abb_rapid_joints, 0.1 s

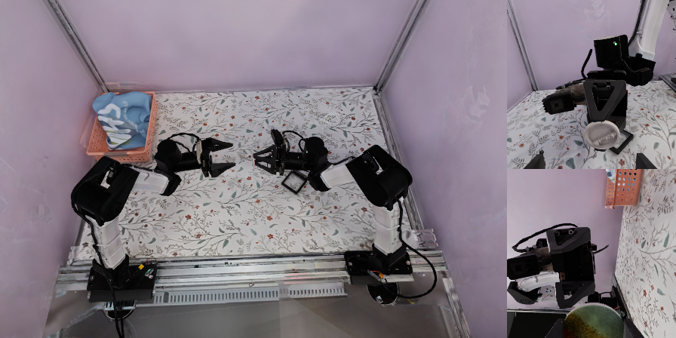R joints 35 119 51 66 -50 86, 326 -30 153, 12 99 -1, 6 -2 -100, 42. L joints -29 114 48 69 54 4, 323 54 188, 9 -99 6, -99 -9 -14, 65. Camera -180 9 995, 49 -3 -87, -5 -100 0
T_ROB_R: MoveAbsJ [35.3,119.0,51.1,65.6,-50.0,85.8], vmax, fine, tool0;
T_ROB_R: g_MoveTo 41.7;
T_ROB_L: MoveAbsJ [-29.4,113.9,48.3,69.4,53.8,4.2], vmax, fine, tool0;
T_ROB_L: g_MoveTo 65.1;

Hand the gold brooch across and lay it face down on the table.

T_ROB_R: MoveAbsJ [35.8,118.5,53.4,69.9,-50.9,86.7], vmax, fine, tool0;
T_ROB_R: g_MoveTo 36.6;
T_ROB_L: MoveAbsJ [-29.8,114.1,49.3,68.8,54.0,5.0], vmax, fine, tool0;
T_ROB_L: g_MoveTo 64.6;
